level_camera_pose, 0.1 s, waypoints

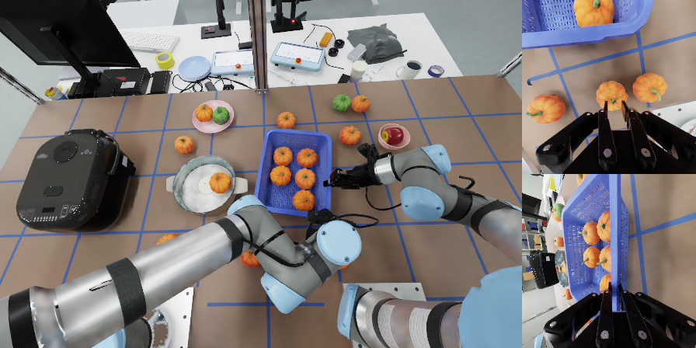R 206 701 287, -66 74 10, 74 67 -11, 14. L 122 708 55, 1 100 0, 97 0 -23, 30. Camera 806, -4 90 43, 100 5 0
R551675322434574510574567489014 L530677264501600500597500477030

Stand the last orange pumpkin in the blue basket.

R551676322434574510573567489000 L530679264500600500597500477029
